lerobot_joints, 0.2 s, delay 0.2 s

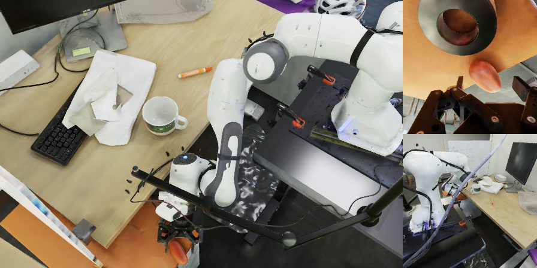R joints 20 96 39 -86 -35 174 -76, 243 613 -137, -29 52 -81, -80 -59 -10, 82. Camera -9 835 1183, 30 -41 -86, -81 -59 0
{"j1.pos": 20.2, "j2.pos": 95.9, "j3.pos": 39.5, "j4.pos": -85.8, "j5.pos": -34.8, "j6.pos": 174.2, "j7.pos": -76.2, "grip.pos": 93}

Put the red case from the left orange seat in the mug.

{"j1.pos": 19.8, "j2.pos": 95.7, "j3.pos": 39.5, "j4.pos": -86.3, "j5.pos": -34.9, "j6.pos": 174.1, "j7.pos": -76.4, "grip.pos": 93}
